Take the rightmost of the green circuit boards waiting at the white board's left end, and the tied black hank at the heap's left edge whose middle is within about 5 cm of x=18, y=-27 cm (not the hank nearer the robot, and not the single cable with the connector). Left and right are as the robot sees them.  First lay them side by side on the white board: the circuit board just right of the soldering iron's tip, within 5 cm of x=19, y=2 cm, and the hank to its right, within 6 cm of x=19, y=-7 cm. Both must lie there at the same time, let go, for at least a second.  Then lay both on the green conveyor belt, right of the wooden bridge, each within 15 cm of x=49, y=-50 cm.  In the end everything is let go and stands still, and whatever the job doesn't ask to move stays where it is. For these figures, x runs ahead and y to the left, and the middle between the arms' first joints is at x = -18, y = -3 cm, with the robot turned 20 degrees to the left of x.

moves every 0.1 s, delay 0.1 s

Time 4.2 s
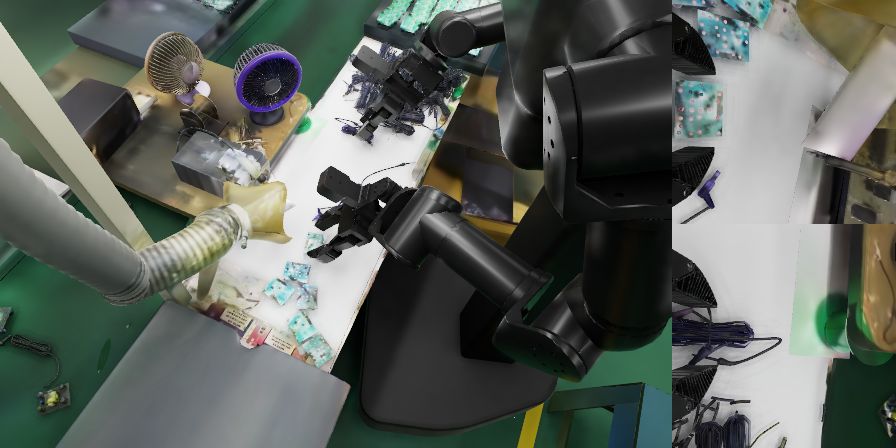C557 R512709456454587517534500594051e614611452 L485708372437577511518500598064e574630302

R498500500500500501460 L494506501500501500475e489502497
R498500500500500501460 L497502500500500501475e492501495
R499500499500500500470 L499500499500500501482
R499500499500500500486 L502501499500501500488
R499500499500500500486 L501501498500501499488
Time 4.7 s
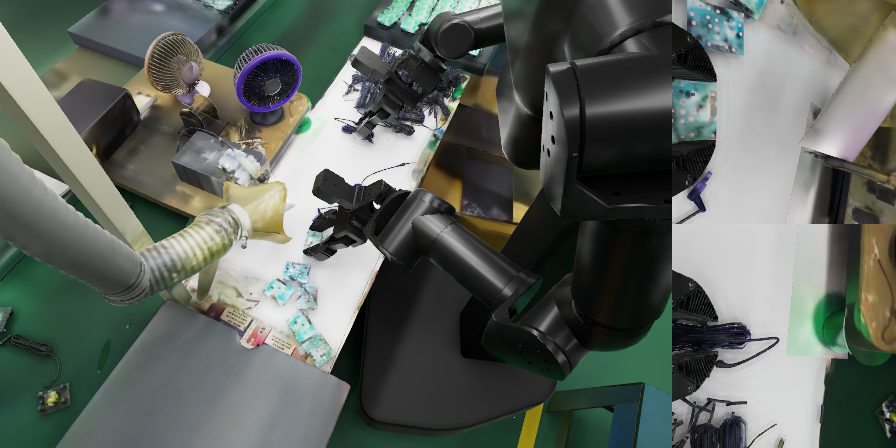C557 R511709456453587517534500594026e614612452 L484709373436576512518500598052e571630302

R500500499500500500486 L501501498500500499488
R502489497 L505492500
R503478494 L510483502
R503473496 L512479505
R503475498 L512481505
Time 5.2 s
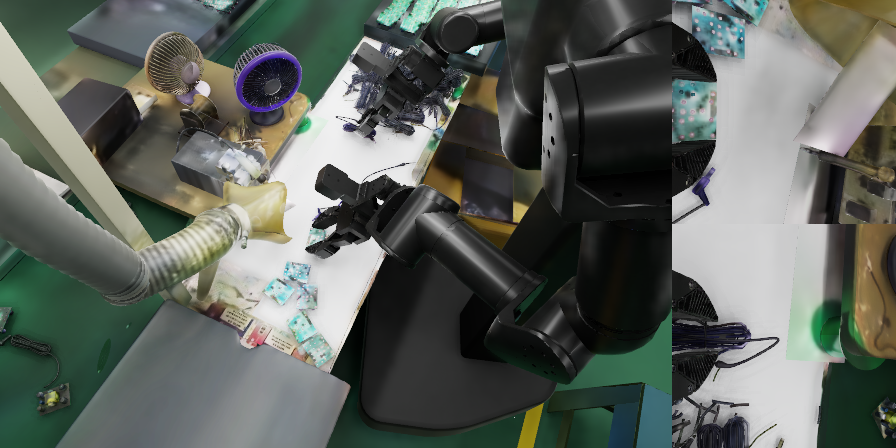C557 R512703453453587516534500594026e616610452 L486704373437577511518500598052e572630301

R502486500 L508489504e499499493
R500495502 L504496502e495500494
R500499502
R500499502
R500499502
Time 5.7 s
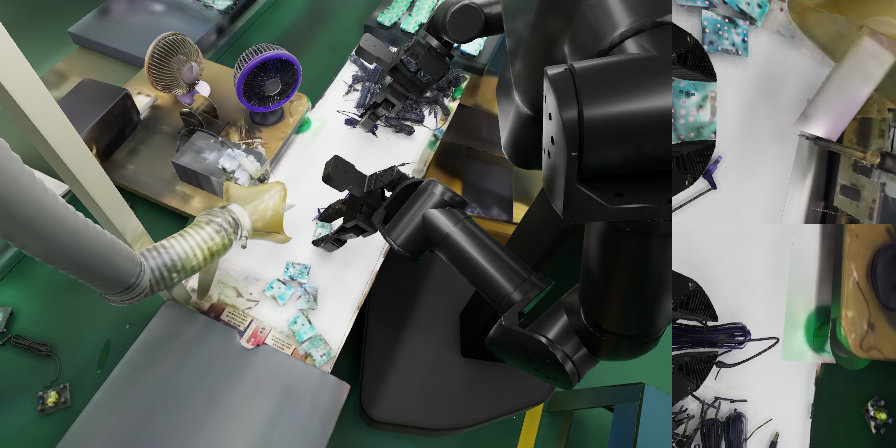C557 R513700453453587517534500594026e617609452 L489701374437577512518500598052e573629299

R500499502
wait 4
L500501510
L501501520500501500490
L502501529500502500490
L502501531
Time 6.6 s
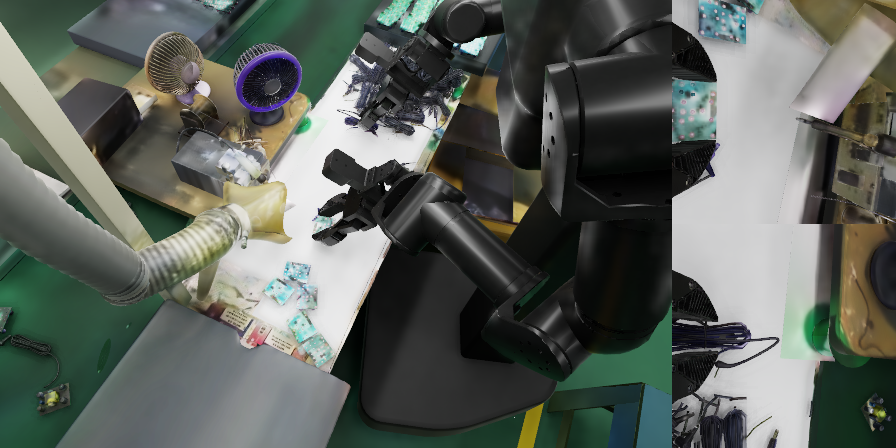C557 R513699453453587517534500594026e618609452 L489701381437577513519500598052e570630303

L501501532500502500490e483505518
L499502532e479504517
L491502530499502501490
L488501531
L482502526500502500490
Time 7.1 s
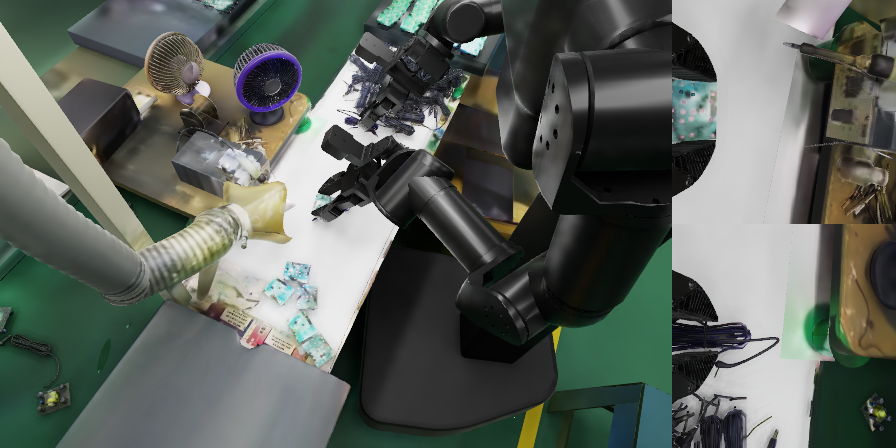C557 R513699453453587517534500594026e618609452 L486702396437577514521500598052e562632313

L479503523e469500516
L480508518e468499513
L481510516
R495500494500499500490 L490515510
R490500488 L494516505
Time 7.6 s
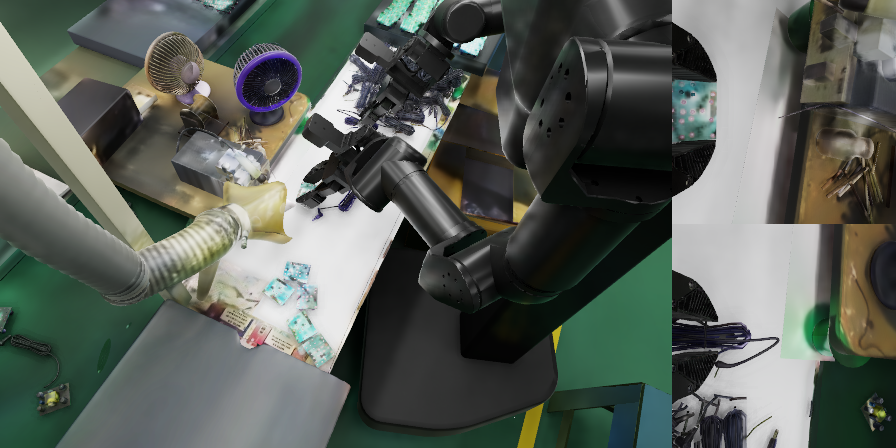C557 R513699453454587517534499594026e617609452 L477707405437577515523500597052e551632321

R486499483499498501490 L498511501499501500518e486499499
R485499482 L500502501500501500518e487499496
R486500483500498500490 L499500499500501501515
R485501481 L500500500500500500506
R485501482500498500490 L507490498
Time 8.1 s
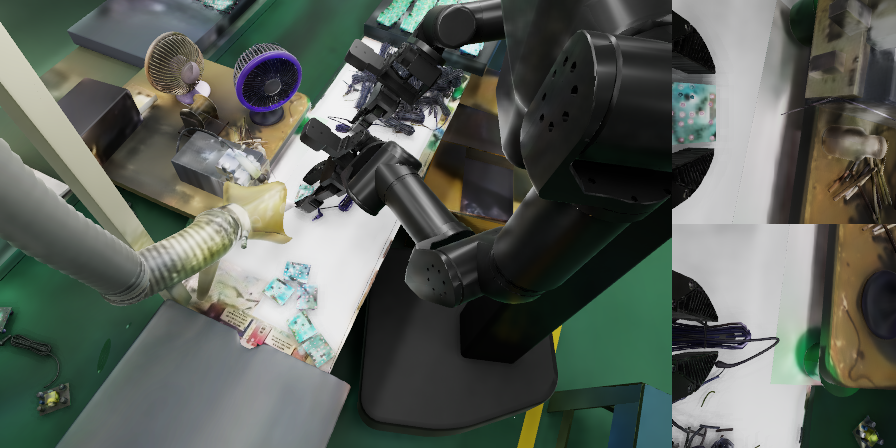C557 R506699445453587516531500595026e612614450 L477709405437577515523500597068e548631320

R486501482499497500490e486509502 L514481495e498501483
R486501483e486508503 L520478490e500501474
R487502484500498500490 L521476486
R490501487 L516483490
R490502486500498500490 L516489485
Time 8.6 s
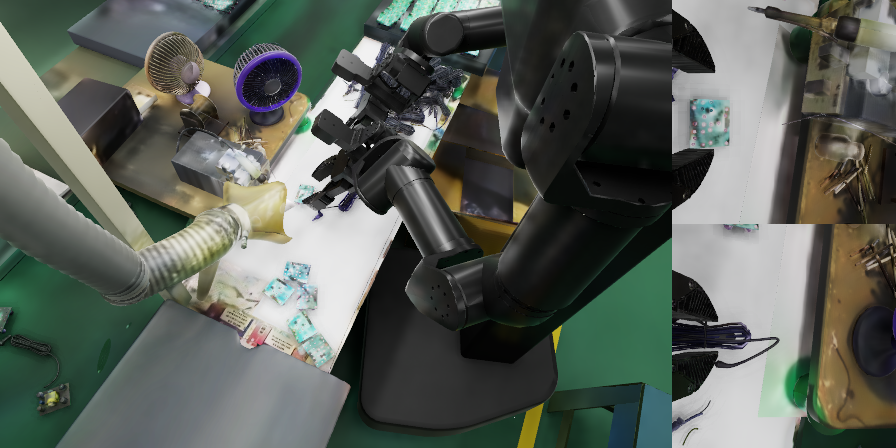C557 R501699438452587514529500596026e606618449 L484699400437576515523500597068e549632311

R488502484 L516489476
R486502480499498500490 L516490471500501500500
R485502480499498500490e484508499 L515490472e505495467
R485504482500498500490e483508501 L512491471500502500500
R485506482500497500490 L510491471
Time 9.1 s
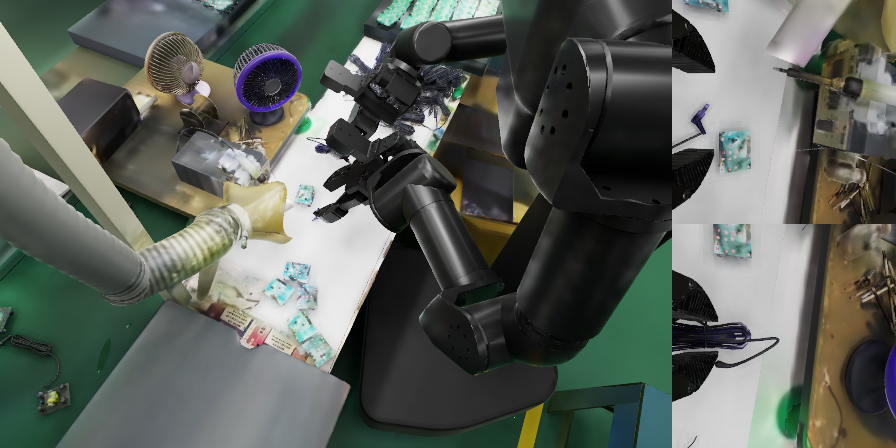C557 R494700429452587512526500597026e600622447 L491693386437576516525500597068e552629295

R488512486 L508492469500503501500
R490517489 L506493469500503501500
R495520493 L504493468500503501500
R497519495e492501506 L503493470501504501500
R499513498e494500508 L502496480
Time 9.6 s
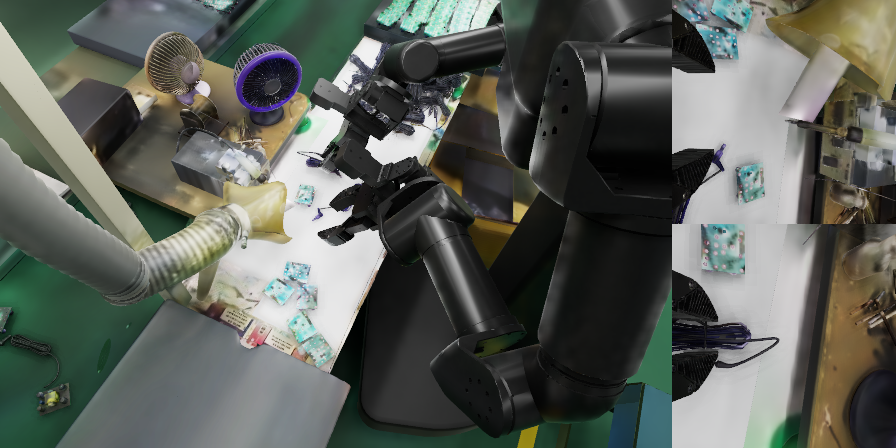C557 R490708425452587511525501597026e594625446 L493689371436574520531500595068e554624279

R500505500 L502497484500501500500e507491484
L503496485501502500500e507490484
L502497481
L501497485500501501500
L501498490
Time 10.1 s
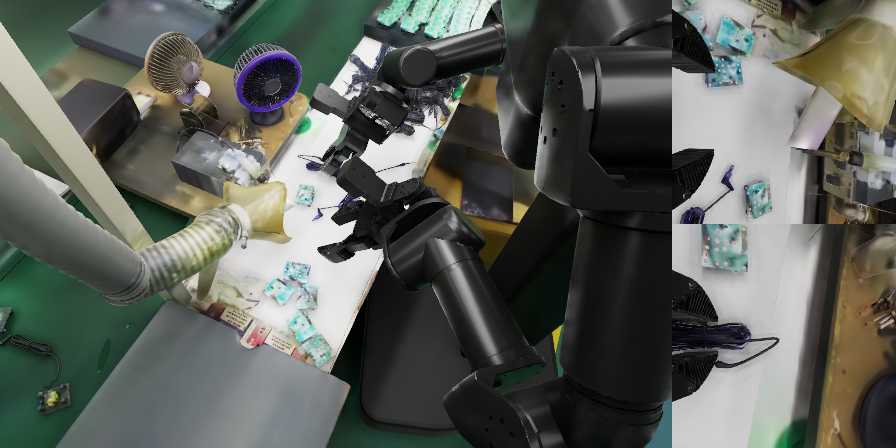C557 R490709425452587512524500597026e593625447 L494687363436574522533500594068e555618270

Re498499507 L502499491500501501500
Re497498508 L501498492
L502499492500501500500
L501499493
L501499492
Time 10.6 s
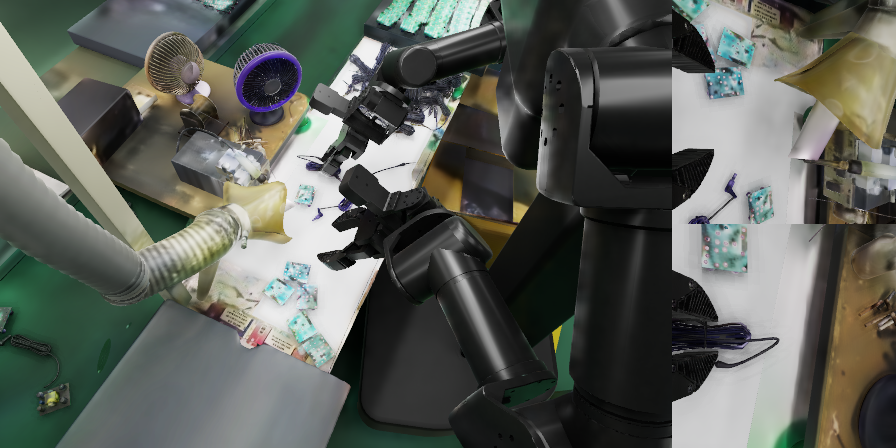C557 R490709425452587512524500597026e592625449 L494686359436573523535500594068e555615266

L502499495500501500500
L502500498
hold
hold
hold
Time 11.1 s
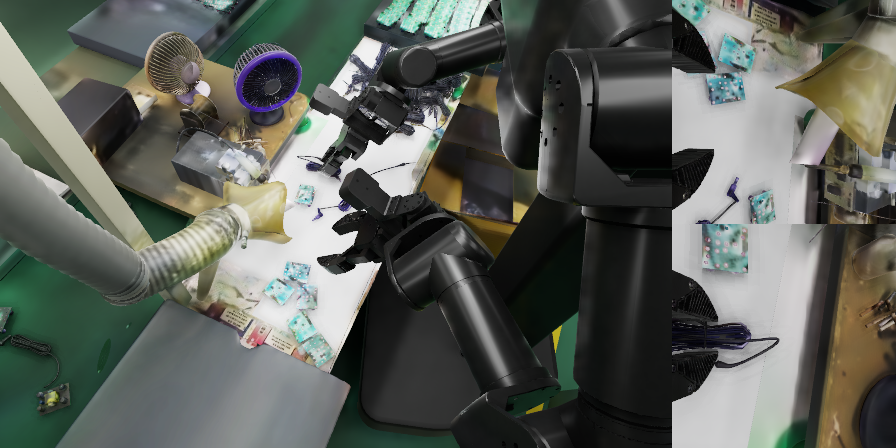C557 R490709425452587511524500597026e592625449 L494686358436573524535500594068e555614264

R500500500500499500520
R500500500500499500520
R500499499500500500517
R500498499500500500507
R502488498
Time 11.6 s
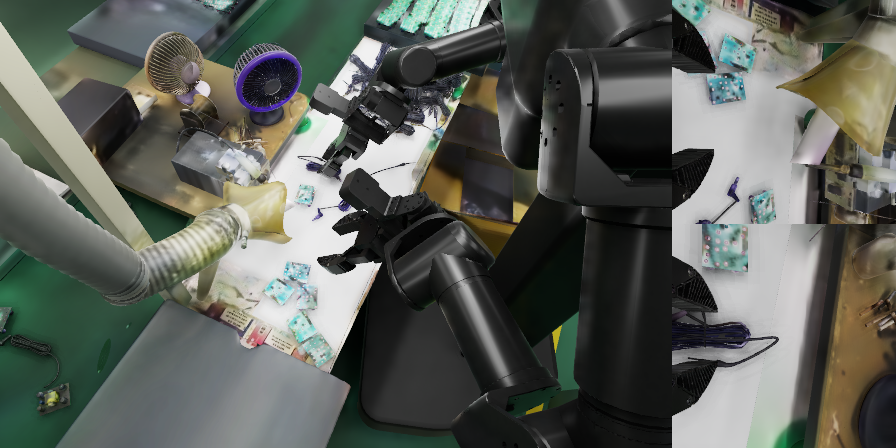C557 R490709425452587512524500597044e592625449 L494686358436573524535500594068e555614264

R504477498
R499473491500500501507
R495474483500500501507
R490484474500500501513
R486494472500500501510
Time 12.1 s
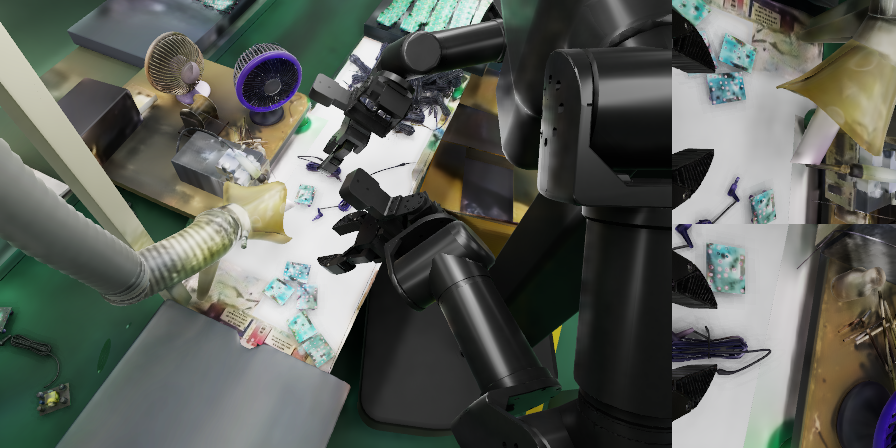C557 R489698419452587512524500597052e592625447 L494686358436573524535500594068e555614264

R491500481499499500506e486505497
R493501485500499500510e487503502
R492501488501500500508
R492500483500500500506
R493500487
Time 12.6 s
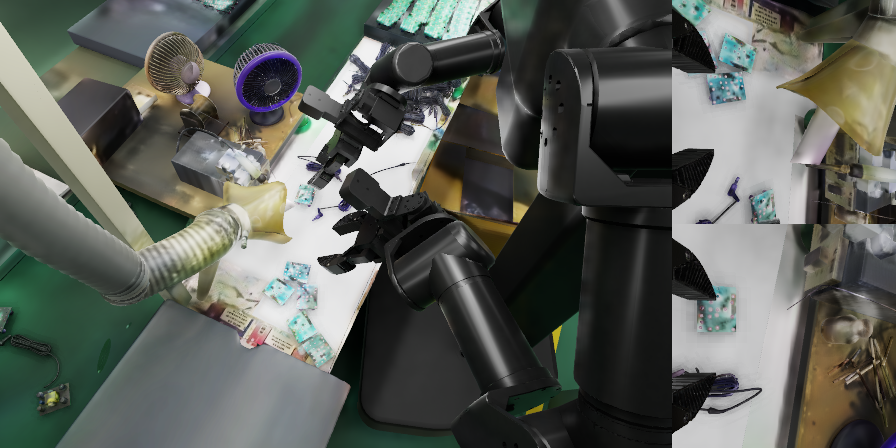C557 R485698410452587512524500597065e586628444 L494686358436573524535500594068e555614264

R495500490500499500507e490501503
R497500492500499500506e490500507
R496500495500500500505
R497501493
R497501493
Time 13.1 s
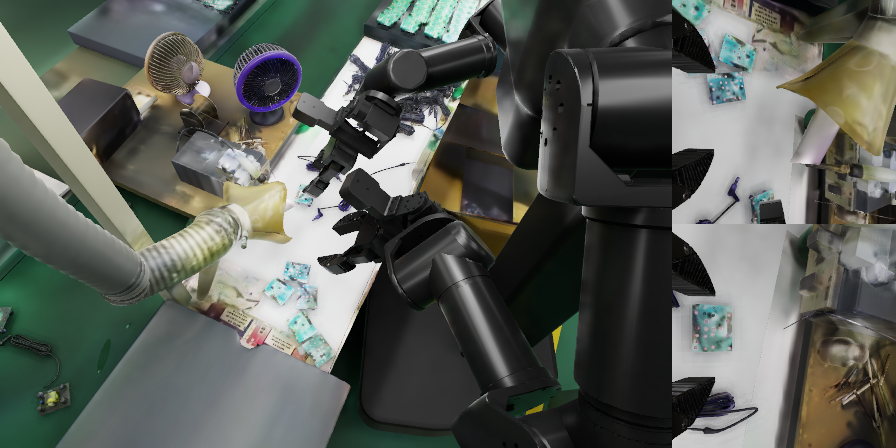C557 R483699406452587511524501597071e583629443 L494686358436573524535500594068e555614264

R497500494e492500505
R498500497e493500507
hold
hold
hold
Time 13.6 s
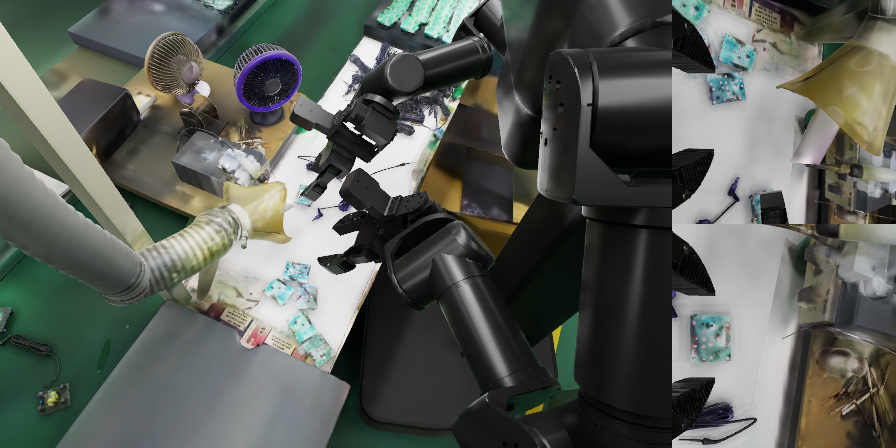C557 R482699404452587511524501597071e580629443 L494686358436573524535500594068e555614264

hold
R497509502
R495517502
R495521502
R494521501
R493518501e488500504
R494516500e488500505
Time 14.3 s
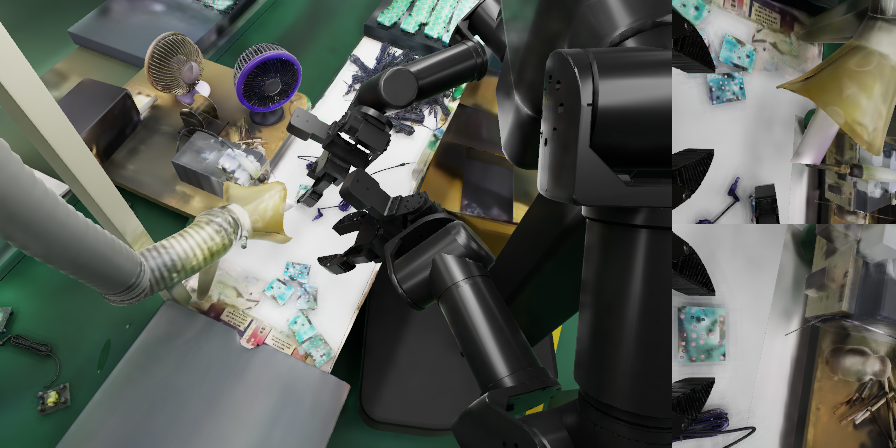C557 R479708405452587511524501597071e577630443 L494686358436573524535500594068e555614264

R496509501501499500466
R499503500501499500466
R499500500500500500474
R500500500500500500488
R500500500500500500488
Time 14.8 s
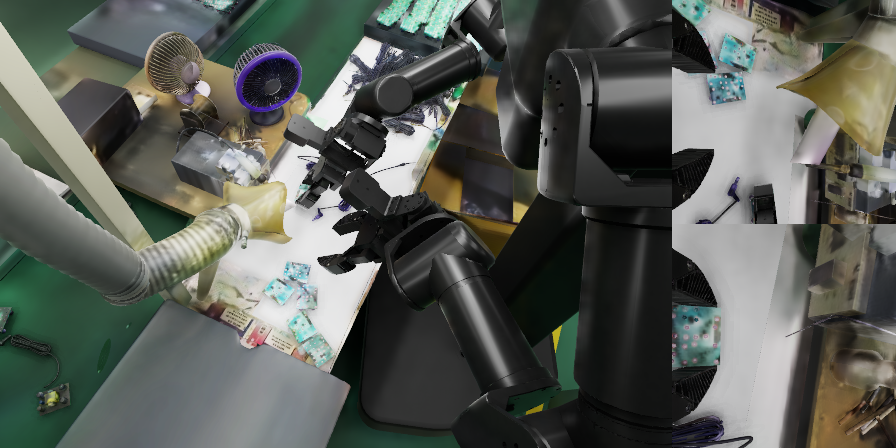C557 R478710405452587512524500597051e575629444 L494686358436573524535500594068e555614264

R500500499500500500488
R502493500
R504486501
R505479502
R506476504
R505479503
R504483502
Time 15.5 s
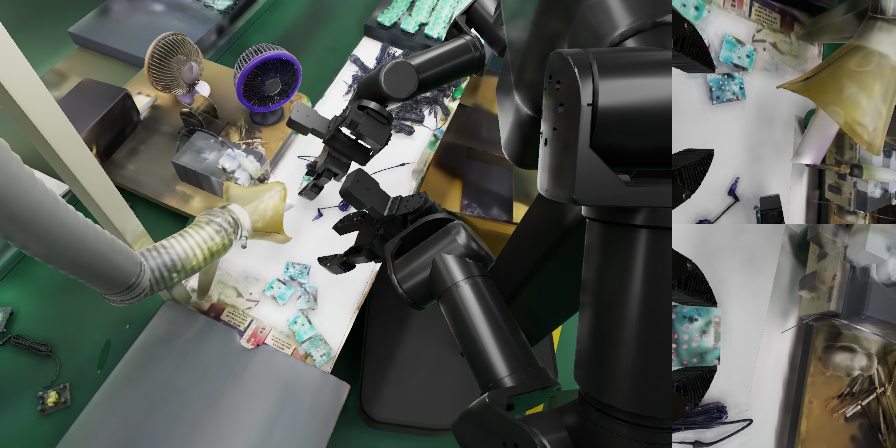C557 R481701406452587512524500597051e577629447 L494686358436573524535500594068e555614264

R502491501e501498508
R500497501e499498506
hold
hold
hold
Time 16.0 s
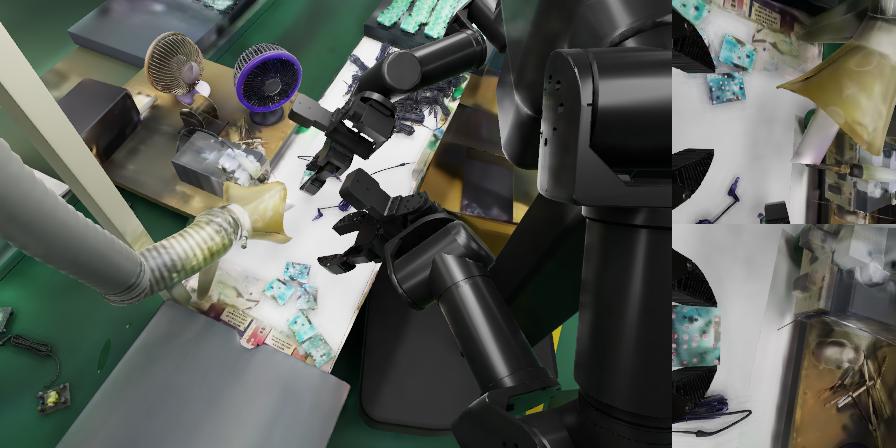C557 R481699406452587512524500597051e579628450 L494686358436573524535500594068e555614264

R505499509500501500490
R510498519500502500490
R514497527500503500490
R515497529500504500490
R516497529500504500490
R516497529500503500490
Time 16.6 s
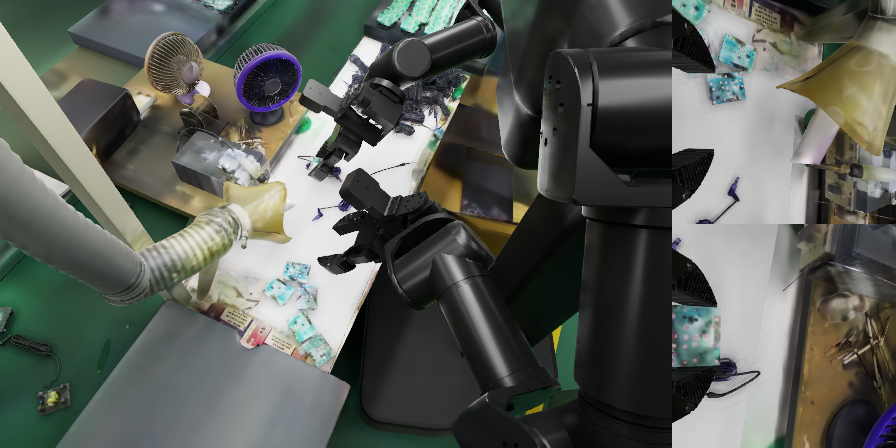C557 R488698418453587514529500596051e585624456 L494686358436573524535500594068e555614264

R516496529500503500490
R516496530500504500490
R516497529500504500490
R516497529500503500490
R516497530500503500490e521484510
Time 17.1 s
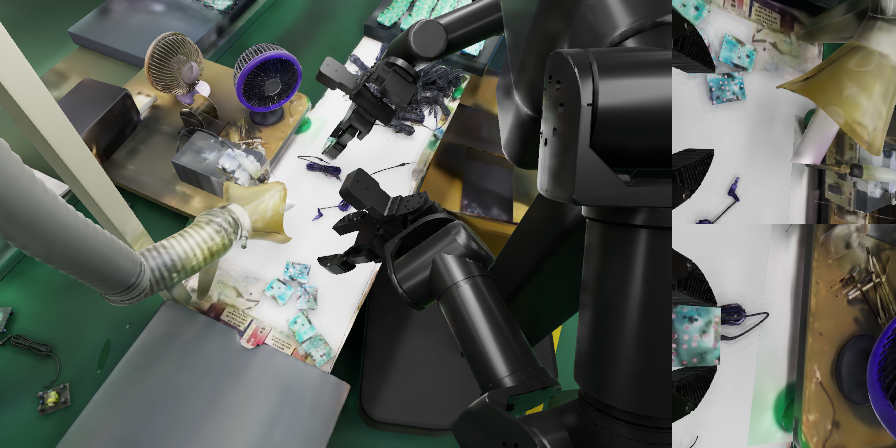C557 R495697433453587517534500594051e594617464 L494686358436573524535500594068e555614264

R516497530500504500490e521484509
R515497531500504500490
R513497531500504500490
R511497532501504500490
R510497532501504500490
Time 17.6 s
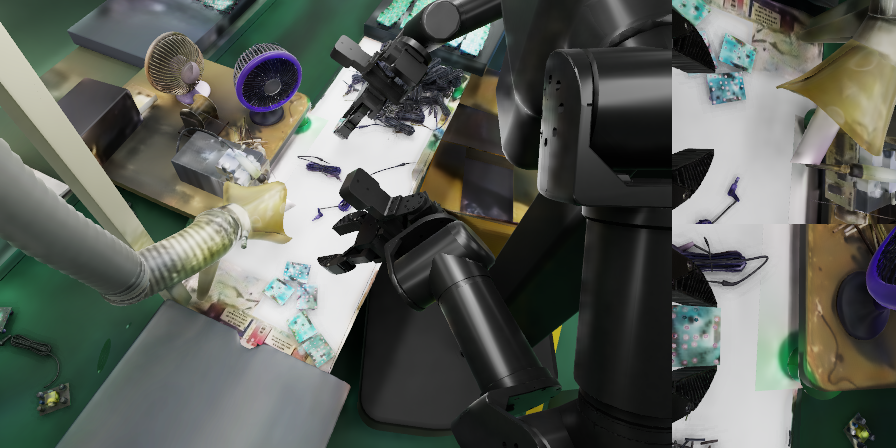C557 R501696447455587519540500592051e601609470 L494686358436573524535500594068e555614264

R508498533500504500490
R506498534500504500490
R505499535501504500490
R503500535501504500490
R501500535501504500490
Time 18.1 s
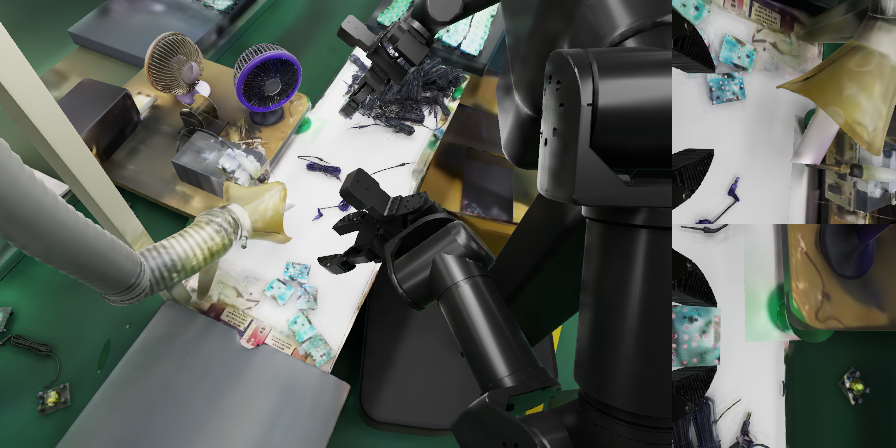C557 R504695464456587522546501589051e604602475 L494686358436573524535500594068e555614264

R499500536501504500490
R497500535500504500490
R495501535500504500490e498499502
R494501535501503500490e496501502
R492500534501504501490
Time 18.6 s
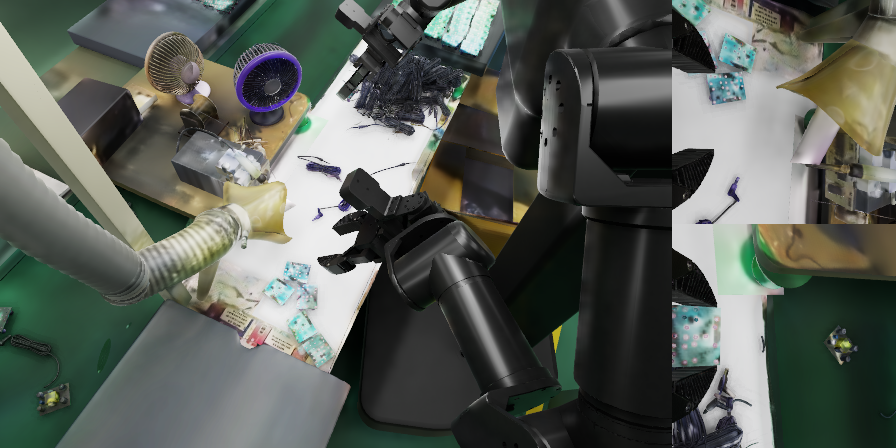C557 R502696481458587525552500586051e603600478 L494686358436573524535500594068e555614264

R492500534501504501490
R492500533500504500490
R492500534500504500490
R491499535501504500490
R492500534501504500490
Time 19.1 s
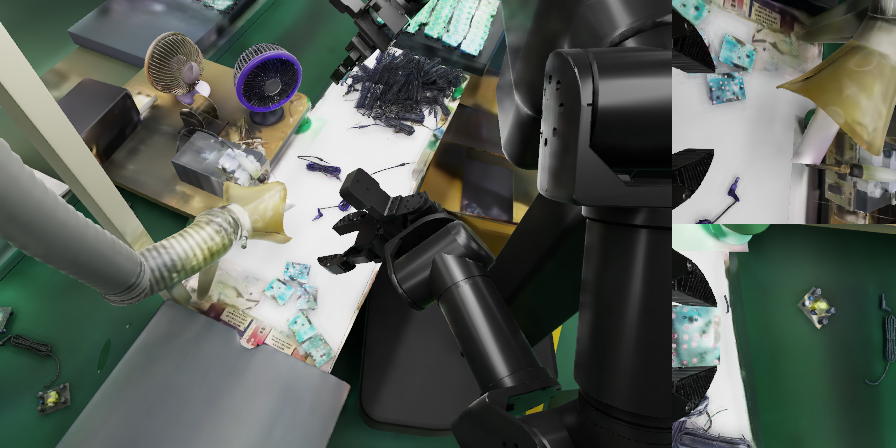C557 R499697497460587528557500582051e598600481 L494686358436573524535500594068e555614264

R491500533500504501490
R492500533500504500490
R493500534501504500490
R491499534501503501490
R492500533500503500490
